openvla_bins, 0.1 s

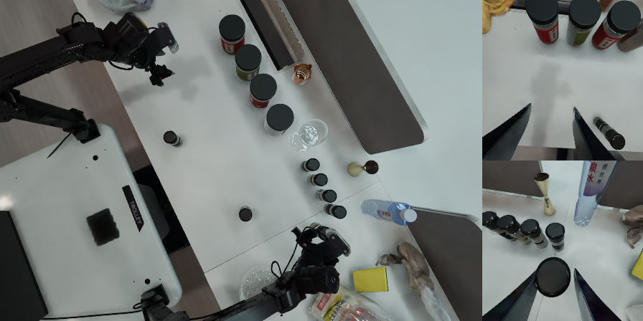R 244 220 801, 55 -44 71, 66 75 -6, 39. L -218 -284 781, 44 -14 89, 45 89 -8, 60. Camera 948, 0 -9 -100

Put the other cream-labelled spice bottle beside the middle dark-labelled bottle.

145 128 131 128 128 128 0 128 128 128 128 128 128 178
